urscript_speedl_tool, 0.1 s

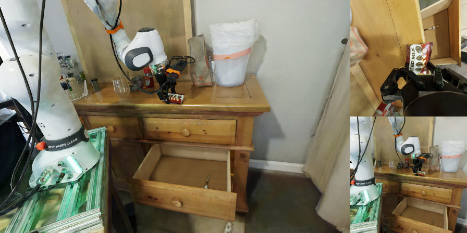R -60 333 821, 15 96 25, -48 29 -83, 70. Camera 354, -5 47 88, 99 11 0

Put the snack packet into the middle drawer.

speedl(in_tool([-0.001, -0.022, -0.082, 0.00, 0.00, 0.00]), a=5)
rq_move(52)
